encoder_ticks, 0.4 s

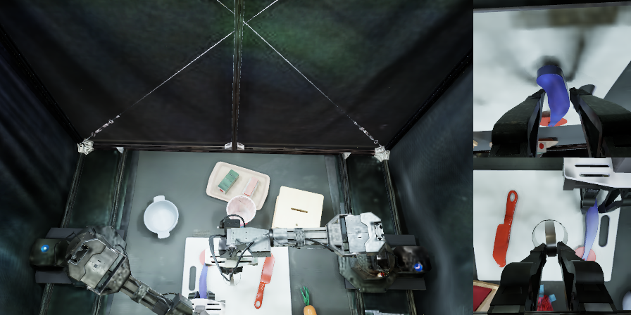R joints 0 23 -14 12 80 89, -58 0 138, -20 0 -98, -2 100 0, 12. L joints -30 26 6 22 71 49, -116 90 26, 42 1 -91, -1 100 1, 24. Camera -209 7 1225, 44 -1 -90, 2 -100 2
2052,2305,1890,2185,2961,3055,12,1711,2344,2116,2296,2857,2609,24

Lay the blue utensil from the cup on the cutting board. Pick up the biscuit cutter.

2050,2301,1889,2183,2961,3057,0,1710,2347,2116,2297,2858,2612,14
